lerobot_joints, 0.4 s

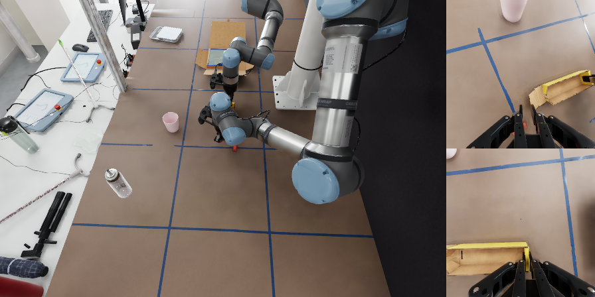R joints 20 -25 63 -88 102 83, 372 121 26, -1 -5 -100, -12 -99 5, 10. L joints -41 -95 -100 -126 -124 -42, 400 365 50, -3 -24 -97, -40 -89 23, 23. Camera 372 1111 1020, 2 -57 -82, -100 -3 -1
{"right_j1.pos": 19.8, "right_j2.pos": -25.3, "right_j3.pos": 63.1, "right_j4.pos": -88.4, "right_j5.pos": 102.4, "right_j6.pos": 82.7, "right_grip.pos": 11, "left_j1.pos": -41.4, "left_j2.pos": -95.5, "left_j3.pos": -99.6, "left_j4.pos": -126.5, "left_j5.pos": -124.5, "left_j6.pos": -42.1, "left_grip.pos": 27}

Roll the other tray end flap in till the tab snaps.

{"right_j1.pos": 19.8, "right_j2.pos": -25.3, "right_j3.pos": 63.1, "right_j4.pos": -88.4, "right_j5.pos": 102.4, "right_j6.pos": 82.7, "right_grip.pos": 0, "left_j1.pos": -42.0, "left_j2.pos": -94.8, "left_j3.pos": -100.2, "left_j4.pos": -124.5, "left_j5.pos": -124.5, "left_j6.pos": -58.6, "left_grip.pos": 27}
